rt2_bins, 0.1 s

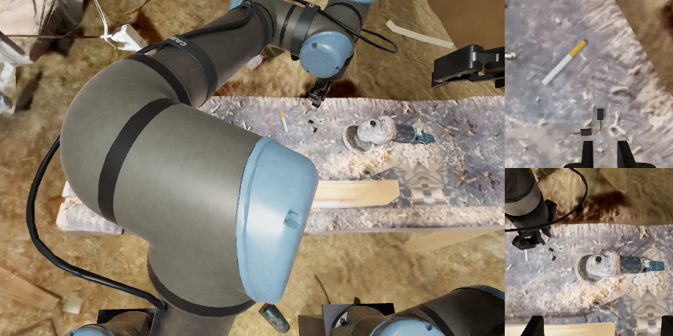R 369 -319 416, 46 -2 -89, -3 -100 1, 87. L 573 -196 108, 0 0 -100, 83 -56 0, 22. Camera 80 -1 752, 42 -2 -91, -2 -100 1

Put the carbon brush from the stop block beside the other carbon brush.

1 128 128 128 128 128 128 1 128 128 128 128 128 128 193
